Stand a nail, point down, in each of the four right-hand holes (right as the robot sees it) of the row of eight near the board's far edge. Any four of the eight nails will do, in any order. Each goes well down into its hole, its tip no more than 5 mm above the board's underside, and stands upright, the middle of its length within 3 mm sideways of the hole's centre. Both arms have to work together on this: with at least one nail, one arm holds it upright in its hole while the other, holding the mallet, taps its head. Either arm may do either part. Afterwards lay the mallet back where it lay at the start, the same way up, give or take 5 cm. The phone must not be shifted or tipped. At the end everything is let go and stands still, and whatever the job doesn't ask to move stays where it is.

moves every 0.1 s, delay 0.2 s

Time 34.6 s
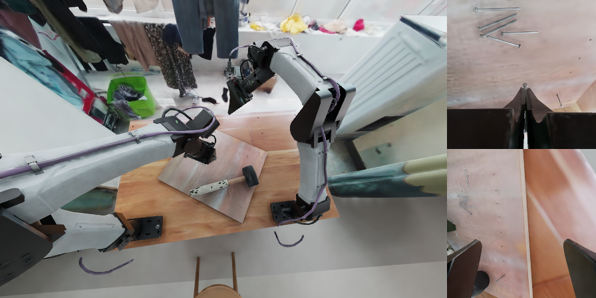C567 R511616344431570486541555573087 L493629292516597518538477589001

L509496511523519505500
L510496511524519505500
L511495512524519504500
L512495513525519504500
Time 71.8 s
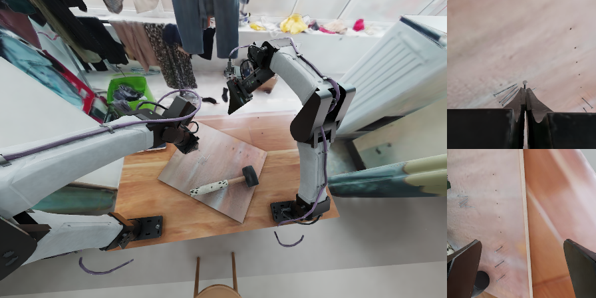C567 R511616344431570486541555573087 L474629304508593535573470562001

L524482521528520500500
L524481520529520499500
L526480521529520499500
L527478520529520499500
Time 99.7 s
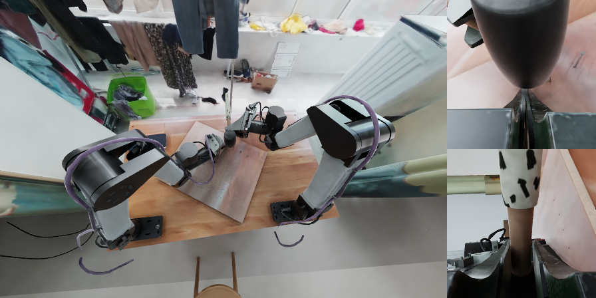C567 R506623325405513527515599504022 L508637309582514555555504417001

R507461497515490493490
R505468494517488491490
R505472488519486490490
R506473483520485489490
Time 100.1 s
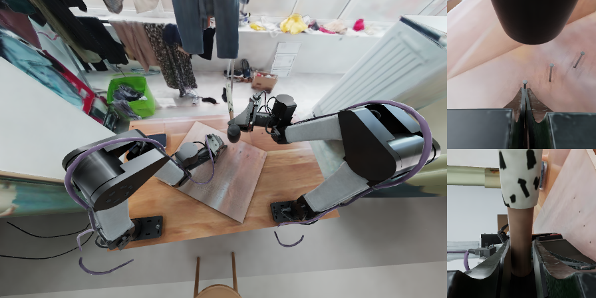C567 R508612325404514523518597515022 L508637309582514555555504417001

R508475478521485489490
R509475475521484489490
R510477470521484489490
R510478466520483489490
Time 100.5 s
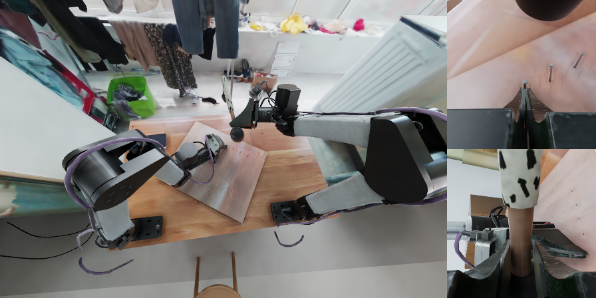C567 R509608321403522514525590536022 L508637309582514555555504417001

R511480460520483488490
R512481458519483488490
R512483454519483488490
R512485452519483487490
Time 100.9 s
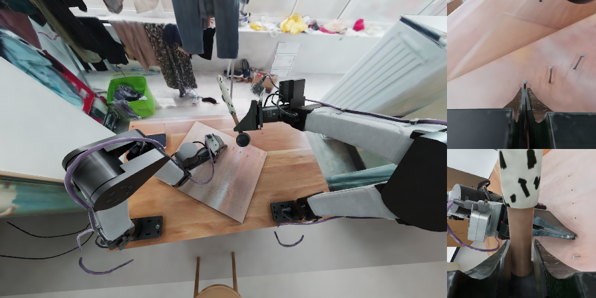C567 R513606314405532506529577556022 L508637309582513555555504417001

R514487451519484487490 L500502500
R514487450519484487490
R515490449519484486490
R516494447518484486490
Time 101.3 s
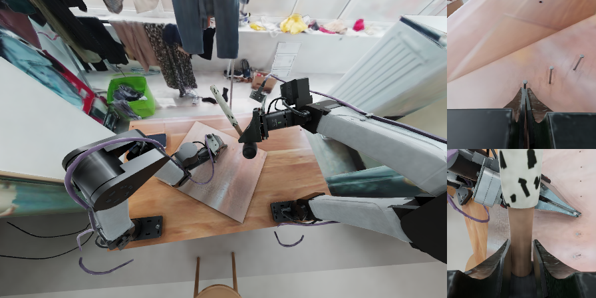C567 R516605302410543499528561574022 L508637309582513555555504417001

R518500446517485485490
R520506445515486484490
R520508447514486483490
R520509450515486482490
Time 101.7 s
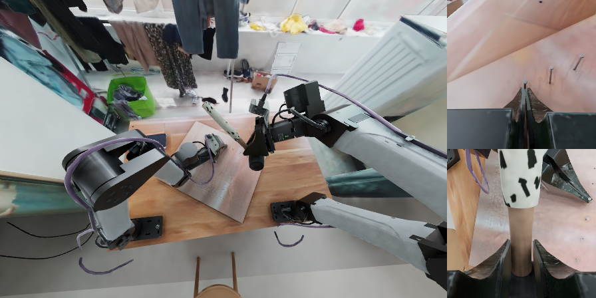C567 R519603287417556496520537591022 L508637309582513555555504417001

R519510455515487482490
R519512459515487481490
R517514466514488481490
R516516473515488480490
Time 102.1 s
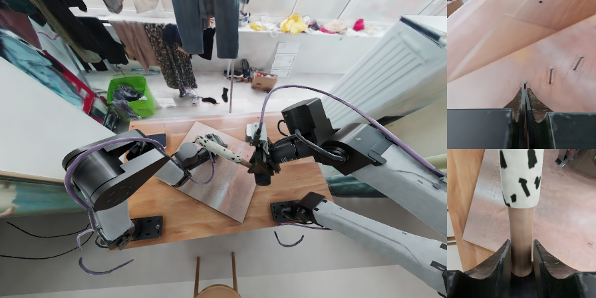C567 R521605274425566493510522597022 L508637309582513555555504417001

R512518482514488480490
R510518490515488480490
R504521503514487480490
R499524511512486479490
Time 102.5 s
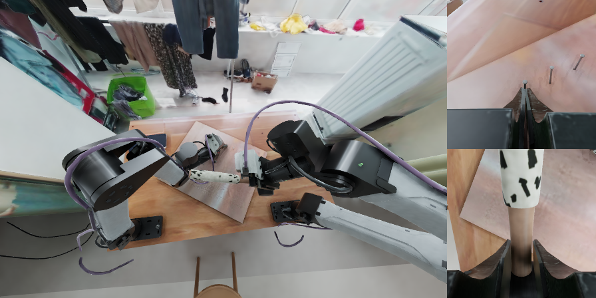C567 R522611264440579491494507600022 L508637309582513555555504417001

R496524518511485482490
R492517520511484488490
R490509520511484493490
R491501516510487496490
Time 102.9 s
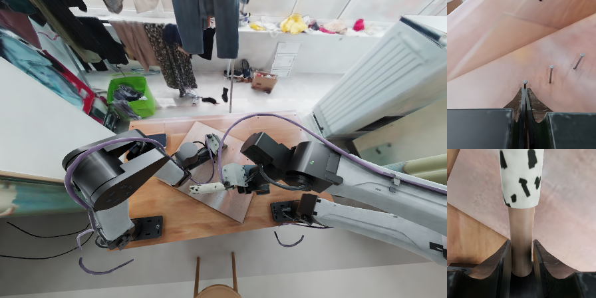C567 R521622264458590487483507598022 L508637309582513555555504417001

R493499513508491498490
R496499510507495499490
R498500509506497499490
R500502508505497499490
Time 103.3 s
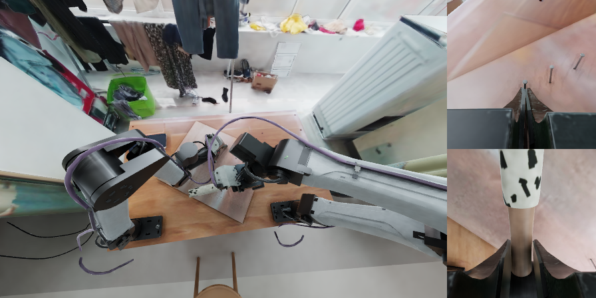C567 R518627268463592486473504596022 L508637309582513555555504417001

R502504506504497498490
R505507505504498497490
R507508504503498496490
R507507504503499496490
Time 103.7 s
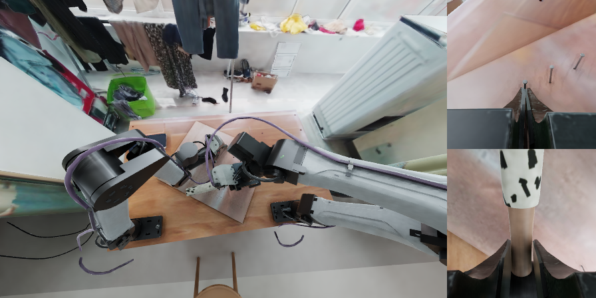C567 R516628269461591488472501596022 L508637309582513555555504417001

R507504504503499496490
R507501503503499496490
R508500503503499496490
R509500502503499496490
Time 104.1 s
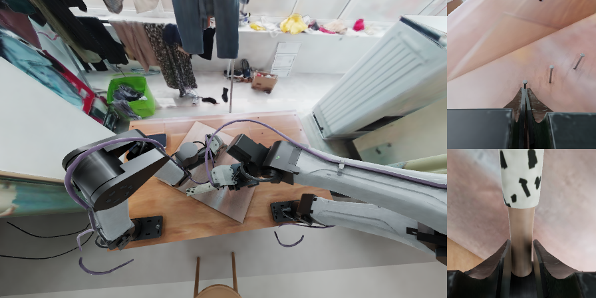C567 R516630269461591488472501596022 L508637309582513555555504417001

R509499502503499496490
R510499502503499496490
R509499501502499496490
R508499500501499496490
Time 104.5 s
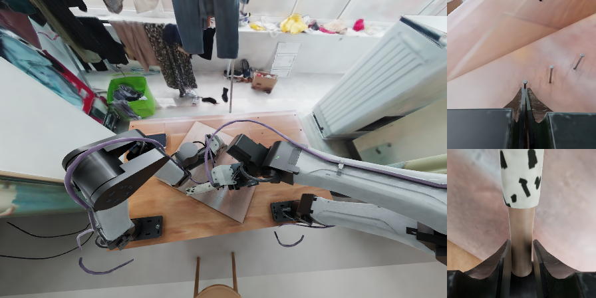C567 R516631270461591489472500596022 L508637309582513555555504417001

R507498499
R505498499
R502497499
R499497500
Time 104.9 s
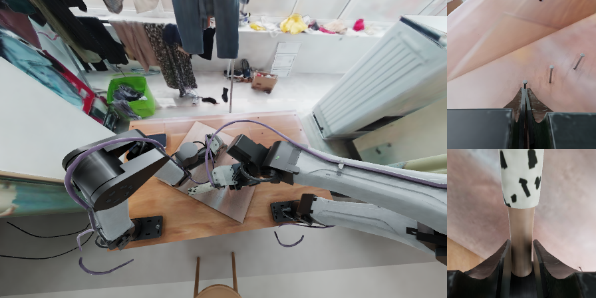C567 R517631270464593490471499596022 L508637309582513555555504417001

R498496501
R497496501
R497496501
R496496502
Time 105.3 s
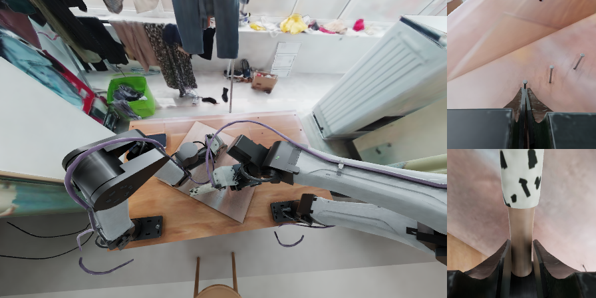C567 R518631270465593489471500596022 L508637309582513555555504417001

R496496502
R496496502
R497497501
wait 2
R499506500
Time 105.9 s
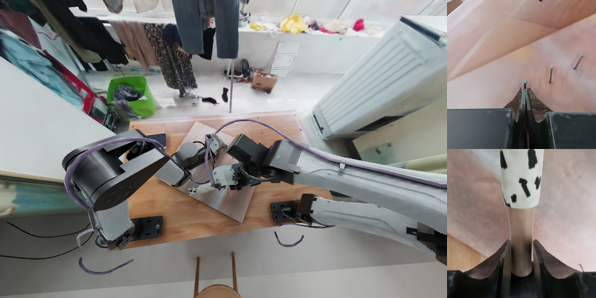C567 R518630270464593490471499596022 L508637309582513555555504417001

R499511500
R500513499
R501517499
R502520498
R503521498
R502521498
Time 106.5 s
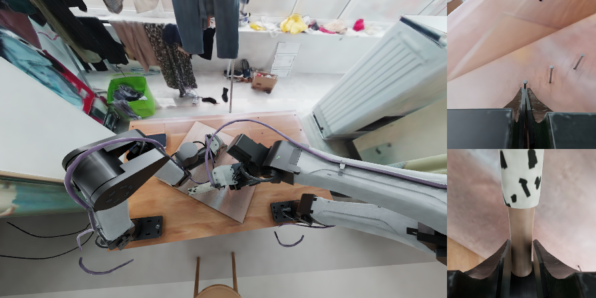C567 R517631271463593490471498596022 L508637309582513555555504417001

R502522498
R502522498
R503522497
R503519497
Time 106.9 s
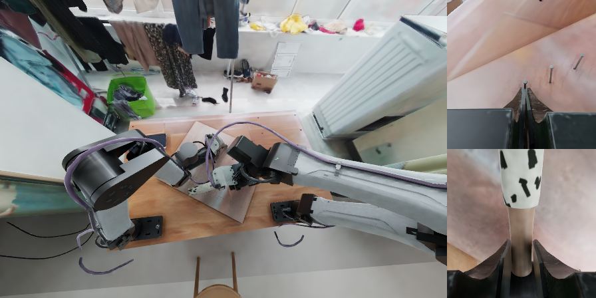C567 R517633271463592491471498596022 L508637309582513555555504417001

R504517497
R504516497
R504516497
R505516496498500498490
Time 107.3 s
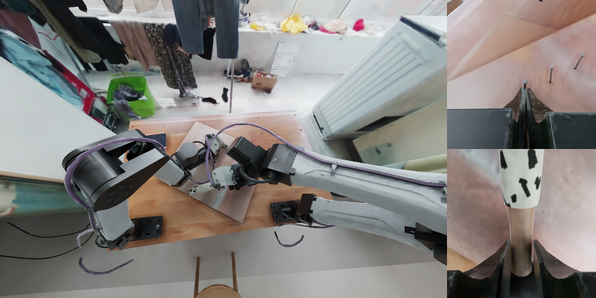C567 R517634271462592491471497596022 L508637309582513555555504417001

R505516496498500498490
R504513497
R501507499
R498502500
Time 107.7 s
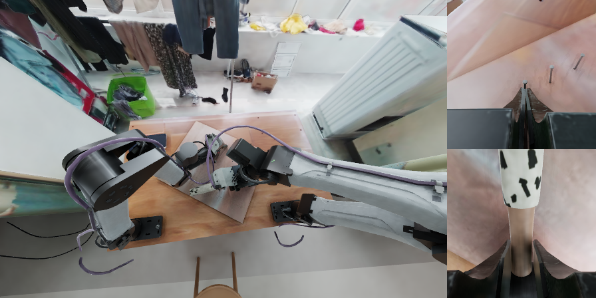C567 R518637270464593490471499596022 L508637309582513555555504417001

hold
hold
R501500498
R502500498
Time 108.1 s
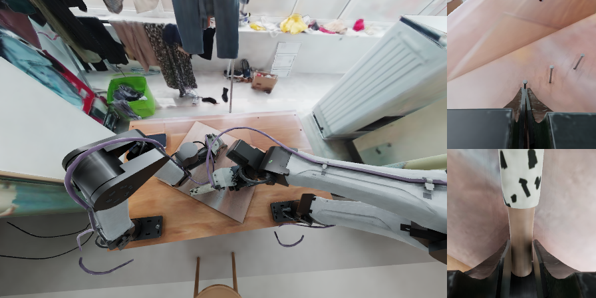C567 R517638270464593490471499596022 L508637309582513555555504417001

R502500498
R502500499
R501500498
R501500498
R501500498
R502500499499500499514
R502500499499500499511
R502500498499500499509
R502500499
R502499499
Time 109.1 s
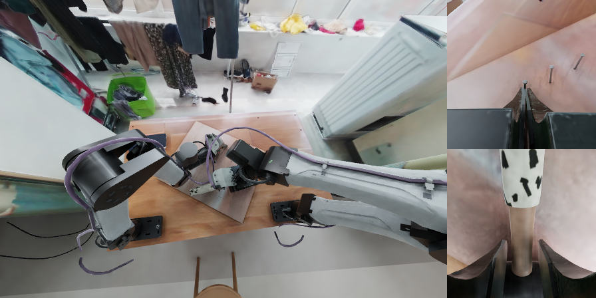C567 R517638270464593490471499596032 L508637309582513555555504417001

R502497500
R504491501
R506485502
R509472503
R510461506
R512455507
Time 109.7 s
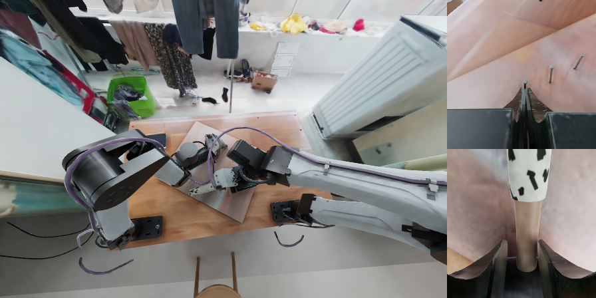C567 R519637270465593489471501596032 L508637309582513555555504417001

R514456505
R513471501
R509484498
R506493497
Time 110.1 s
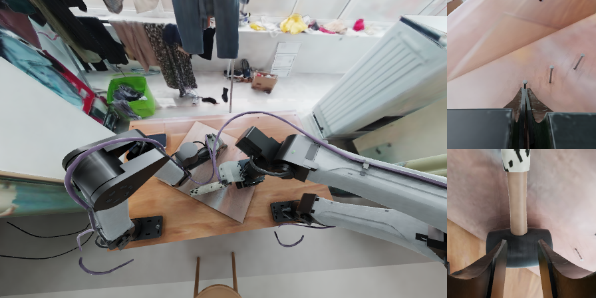C567 R522623272462592491472498596032 L508637309582513555555504417001

R502494500
R499493502
R498493503
R498494503
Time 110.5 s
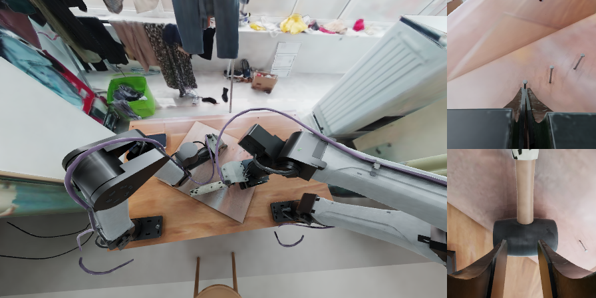C567 R524623271465593489471501596032 L508637309582513555555504417001

R498496502
R499498501
hold
hold
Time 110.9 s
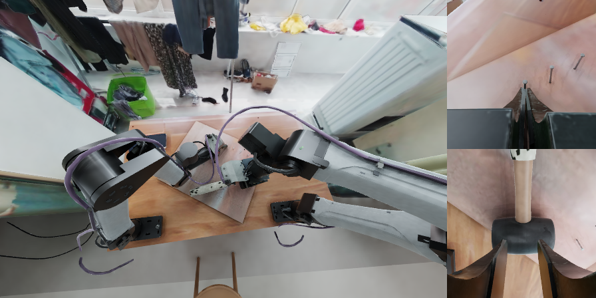C567 R524622272464593489470500595032 L508637309582513555555504417001

hold
hold
L500500500500500501526
L500500500500500501526
L500498500500500500519
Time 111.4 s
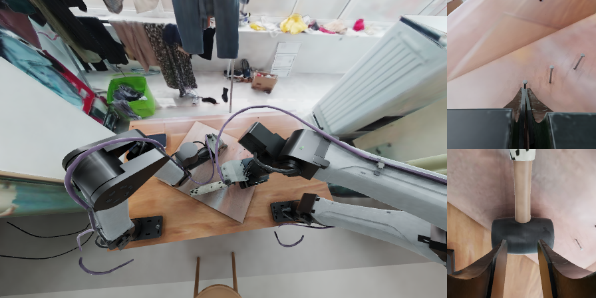C567 R524622272464593489470500595032 L508637309582513555555504417004

L500496501
L497492499501500499500
L494487496502500499500
L487482492503500498500
L479482487503500498500
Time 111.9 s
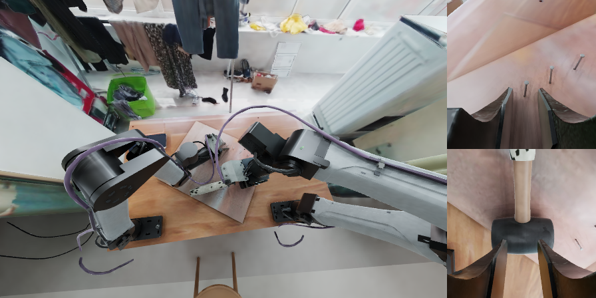C567 R524622272464593489470500595032 L508636310582512555555505417026

L478485487503500498500
L482487489503501498500
L488487491504502497500
L491488491504503497500
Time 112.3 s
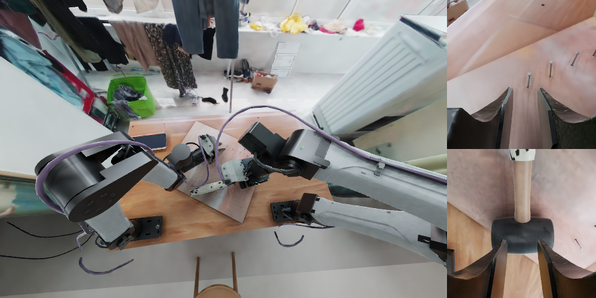C567 R524622272464593489470500595032 L503632307581511557557505418026

L492489491503503498500
L492489490503502498500
L492488490503502498500
L493491492503502498500
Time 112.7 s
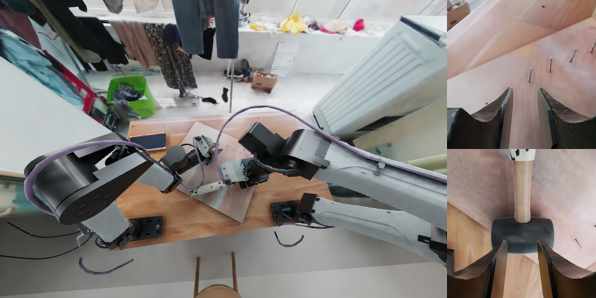C567 R524622272464593489470500595032 L500630306582509557557505418026

L494493494502502499500
L496494495502502499500
L497495494
L497496494
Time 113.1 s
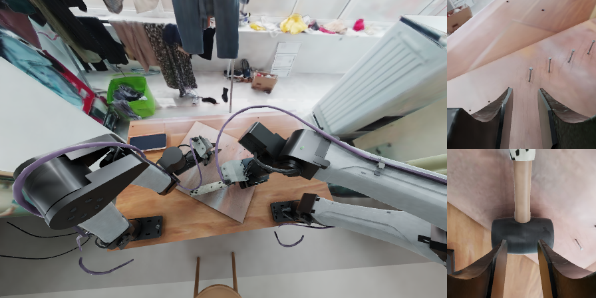C567 R524622272464593489470500595032 L499629305582508557557506418026

L497497494
L498496496
L499496498
L500498499
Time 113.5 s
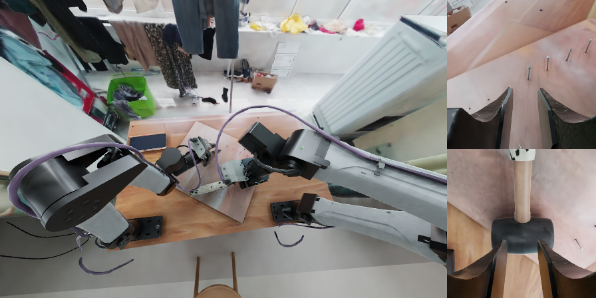C567 R524622272464593489470500595032 L498628304582507556556506417026

hold
hold
hold
hold
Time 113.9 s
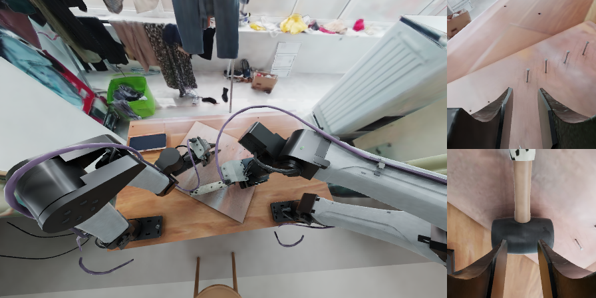C567 R524622272464593489470500595032 L498627303583506556555506417026

hold
hold
hold
hold
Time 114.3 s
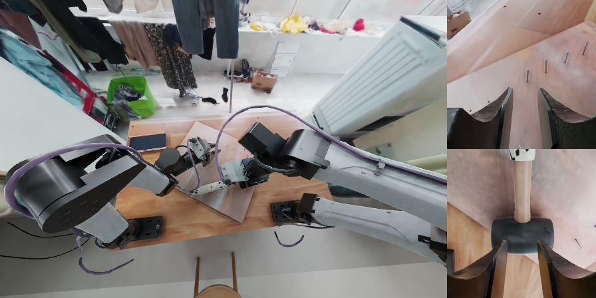C567 R524622272464593489470500595032 L498627303583506556555507417026

hold
hold
hold
hold
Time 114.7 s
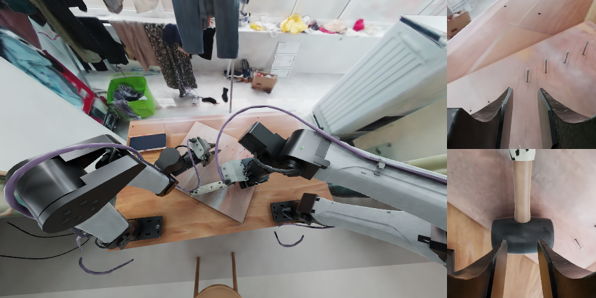C567 R524622272464593489470500595032 L498627303583506556555507417026

hold
hold
hold
hold
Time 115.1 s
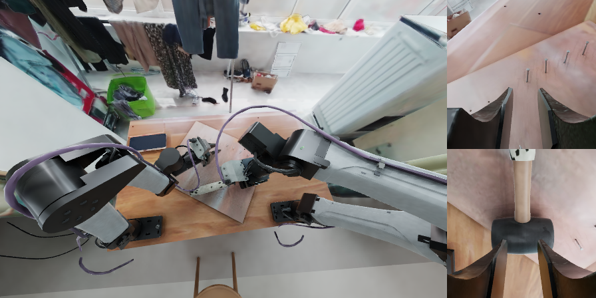C567 R524622272464593489470500595032 L498627303583506556555507417026

done
